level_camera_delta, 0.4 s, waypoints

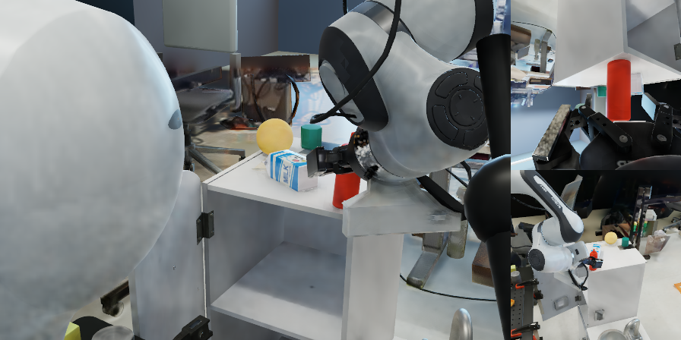R 133 285 779, -12 49 86, -99 0 -14, 80. Camera 341, 0 35 94, 100 0 0

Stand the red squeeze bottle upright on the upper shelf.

R497498499499499501501
